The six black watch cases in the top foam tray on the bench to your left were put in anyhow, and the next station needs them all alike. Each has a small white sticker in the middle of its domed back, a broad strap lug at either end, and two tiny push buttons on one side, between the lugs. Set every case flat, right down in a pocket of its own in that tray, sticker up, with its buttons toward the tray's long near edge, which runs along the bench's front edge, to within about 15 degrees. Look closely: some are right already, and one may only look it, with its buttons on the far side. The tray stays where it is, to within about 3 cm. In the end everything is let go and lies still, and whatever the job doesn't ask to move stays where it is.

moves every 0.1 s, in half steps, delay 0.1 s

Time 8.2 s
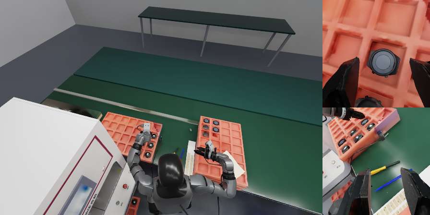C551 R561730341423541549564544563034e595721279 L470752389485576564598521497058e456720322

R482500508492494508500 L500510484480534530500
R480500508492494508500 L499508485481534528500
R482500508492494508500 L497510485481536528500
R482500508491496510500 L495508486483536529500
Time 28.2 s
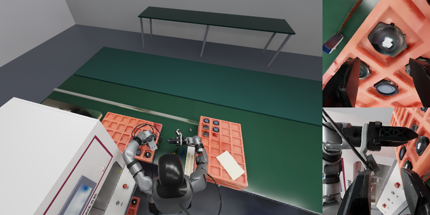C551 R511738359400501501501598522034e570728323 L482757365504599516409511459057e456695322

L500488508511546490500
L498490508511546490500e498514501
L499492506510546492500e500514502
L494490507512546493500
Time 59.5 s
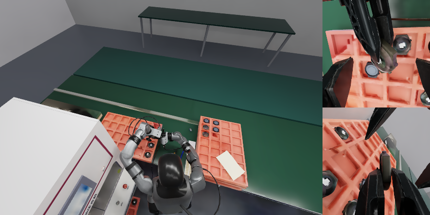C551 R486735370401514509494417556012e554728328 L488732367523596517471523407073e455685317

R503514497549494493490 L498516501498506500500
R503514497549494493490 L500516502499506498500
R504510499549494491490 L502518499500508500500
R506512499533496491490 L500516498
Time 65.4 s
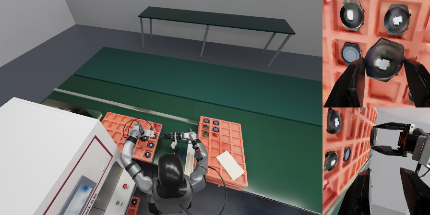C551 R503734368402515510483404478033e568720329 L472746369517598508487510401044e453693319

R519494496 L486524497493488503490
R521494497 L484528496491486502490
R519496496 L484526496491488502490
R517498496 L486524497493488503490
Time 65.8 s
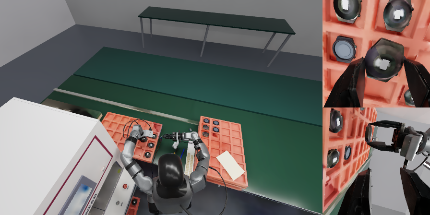C551 R506733368402515509483404478033e570719328 L470750369515599506495506400044e453694320

R517498498 L487522495494490501490
R517498498 L489520495494492501490
R515500497 L490518498496492501490
R515500499 L490518498495492503490
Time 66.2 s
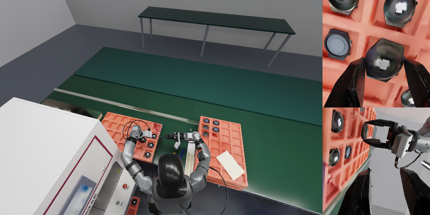C551 R509732367402515509484404478033e571718327 L468752369514599504500504400044e453696320

R513500499 L493518496495492503490
R513500499 L493516496496494501490
R512500501 L493514496496496501490
R510500500 L493514496
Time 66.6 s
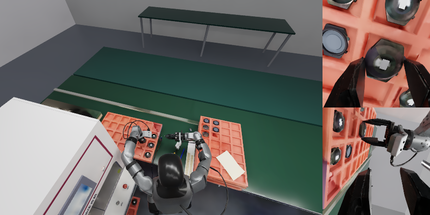C551 R510732367401514509484404478033e572718327 L467754369513599503504503400044e453696321

R510502500 L495512497496496501490
R512500501 L495514497496496501490
R512500501 L495514497496494501490
R512502501 L493514494496494501490
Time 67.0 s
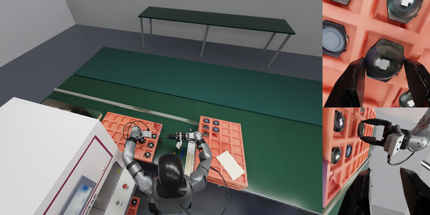C551 R511732367401514509484404477033e573718327 L466756369513599502505502400044e454697321

R512502501 L493514496496496501490
R512502501 L493514496496496501490
R512502501 L493514496
R512502501 L495514495496496501490
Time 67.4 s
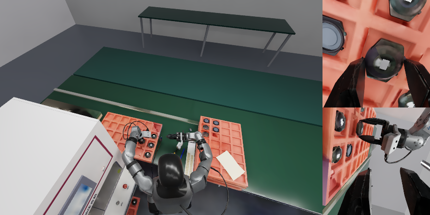C551 R513731367401514509484404477033e573717326 L465757369512599502508500400044e454698322

R512502501 L495514495
R510502502 L495510495
R508502502 L495506497
R506502501 L497506497
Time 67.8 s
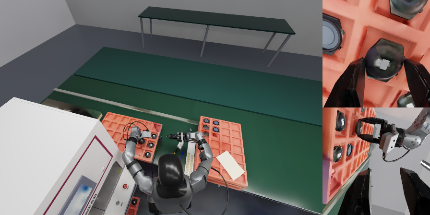C551 R514731367401514509484404478033e574717326 L465758368512599501509500400044e454699322

R504502501 L499506496
L499506496
L501504496
hold
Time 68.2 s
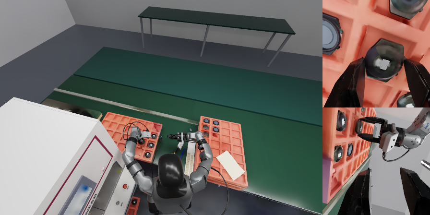C551 R514732367401514509484404478033e574717326 L464759368512599500509499400044e454699322

hold
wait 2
L500508502
L500516502500504500490
L499516504
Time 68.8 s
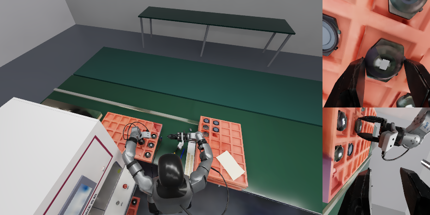C551 R514732367401514509484404478033e574717326 L464761368512599499509498400044e454700322

L499512504
L499512504
L498514501
L497510503
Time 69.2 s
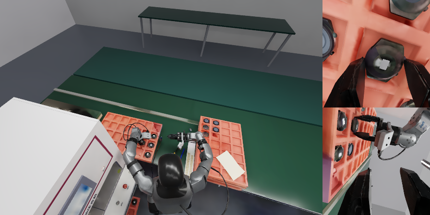C551 R514732367401514509484404478033e574717326 L465763368512599499508498400044e455701323

L497508503
L499504504
hold
hold
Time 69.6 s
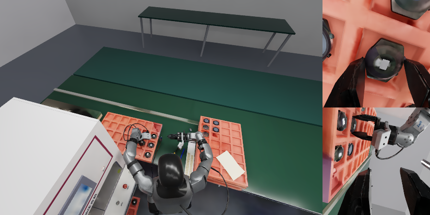C551 R514732367401514509484404478033e574717326 L464764368512599499508498400044e455702323

hold
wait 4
L500498500500502500514
L500498500500502500506
hold
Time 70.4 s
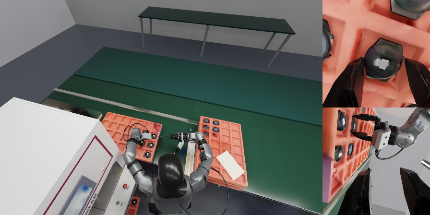C551 R514732367401514509484404478033e574717326 L465764368512599499508498400048e455702323

hold
hold
hold
L499488504
L499476506
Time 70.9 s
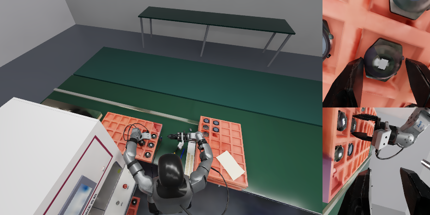C551 R514732367401514509484404478033e574717326 L465764368512599499507498400048e455702323

L499466506
L499464504
L500466500
L499468496
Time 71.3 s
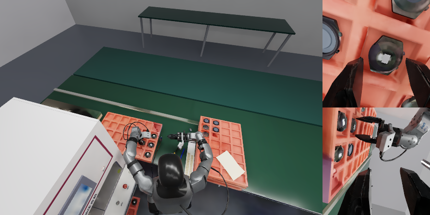C551 R514732367401514509484404478033e574717326 L464761369512599500507499400049e455701323

L501480494
L502496492
R501498502498500501500 L502496500501482504509
R501498502 L502492509506466508509
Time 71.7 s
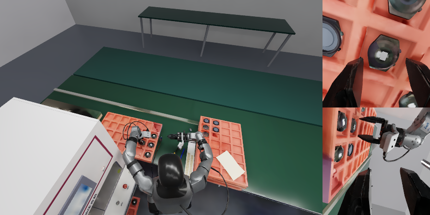C551 R514732367401514509484404478033e574717326 L465759369512599500507500400051e455699323

R501498504496500501500 L505488514508454508505
R500498502 L509490513509452506500
R499498504496498501500 L509490513507452506500
R500500502496498501500 L509488513509452504500
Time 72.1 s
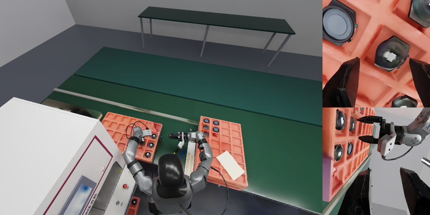C551 R515731368401513510485403480033e573716327 L465758372505599509531507405057e456697323

R500500502496498501500 L509488513510452502500
R500502502496498501500 L507488512510452500500
R498500501496498501500 L509488513511452498500
R500500502 L507488512511450498500
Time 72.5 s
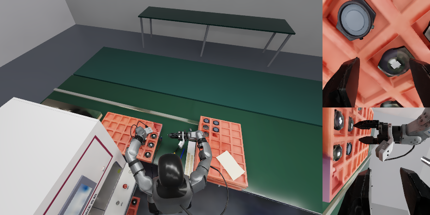C551 R515731369401512509486402483033e572715328 L466757376498598518558516420057e460697325

R500500502496500501500 L506492510509450498500
R500500502 L504498507507452496500
R497500503 L503502505507452496500
R497498503498498501500 L505502505508452494500
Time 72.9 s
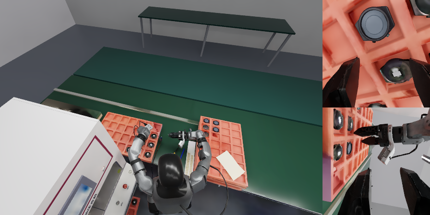C551 R516730369401511509487402485033e571715329 L466756380492596525578522442057e464699327

R497500503 L505502503508452494500
R500500502496500499500 L505502503508450494500
R500500502 L505502503508452492500
R500498502500502500500 L507502504508454492500
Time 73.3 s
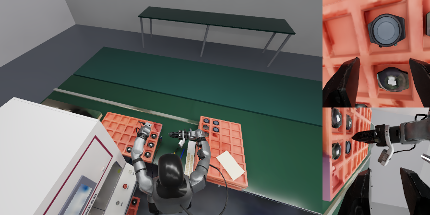C551 R516730370401511509488402486033e570714329 L466755382486595529590524465057e467701328

R499496504 L507504504509456490500
R497494503503504503500 L513504505511456490500
R497494503504504501500 L511504507511456488500
R496492501506502501500e514496493 L514502510513458489500
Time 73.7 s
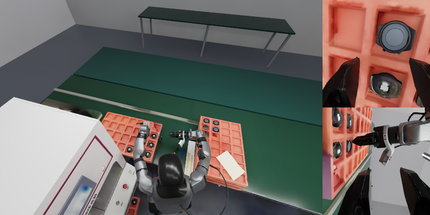C551 R516730370401511512488402486033e571714329 L465756384478592531597523498057e469704329

R496492501508502502500e512494495 L516500512513458489500
R494496499506502499500 L518500512513460489500
R492496498 L518496510511476490500
R494498499502502500500 L516498510511478490500e497532497
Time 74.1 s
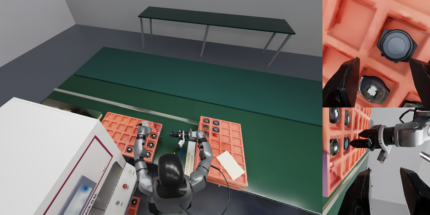C551 R516729371401510513488402483033e573714328 L465757385474591532596520522057e469708329

R496500499504502501500 L518496512513478491500e499536498
R496498499 L509494513514476495500
R498494501506502499500 L506488518517474496500
L510490519517474496500
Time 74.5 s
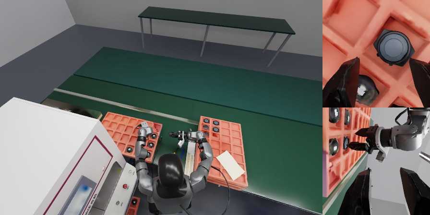C551 R516729370402510514487403481033e574715327 L466758385472591531591515538057e469713329

R498496500 L512490517516478494500
R498500500504502501500 L515492516516478494500
R498500500504504499500 L517492516518476492500
R498498500506502499500 L517492516518476494500
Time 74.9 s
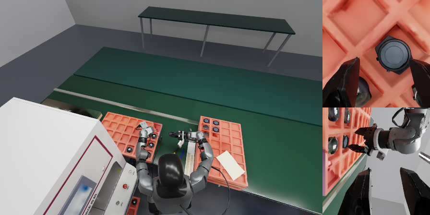C551 R515729370402510516486403479033e575715326 L465758387467589532581510557057e470717329

R498496500 L514490518518476494500
R498500500504502499500 L512492519518474494500
L508494516517478496500e518516500
L505494512513488499500e513512499
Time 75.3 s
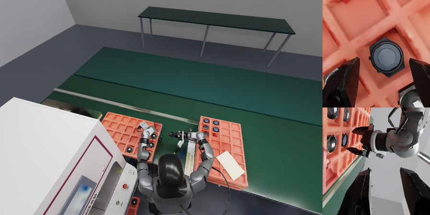C551 R515729370402510516486404477033e575716326 L467758388465588532572503569057e471719328

L505490512508498500500
L503484513508502502500
L505486512508506502500
L510480517510508500500
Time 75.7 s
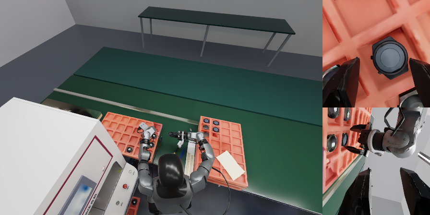C551 R515729370402510517486404476033e576716325 L466760387463588530567503574057e473721328

L510480517510508500500
L504488509506504501500
L503488507504504501500
L503490505
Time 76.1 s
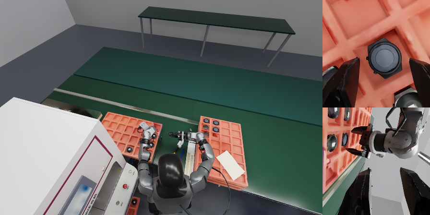C551 R515729370402510517486404476033e576716325 L467758389464587534569501572057e473721328

L501494502
L503496503
hold
hold
